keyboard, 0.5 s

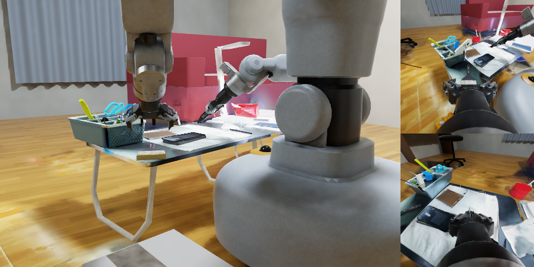R -3 208 1274, -65 70 29, 41 1 91, 5. L -142 176 916, -12 66 74, 99 0 16, 101. Camera 259, 0 20 98, 100 0 0

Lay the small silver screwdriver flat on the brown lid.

R> a66 f2 s20 e4 x5
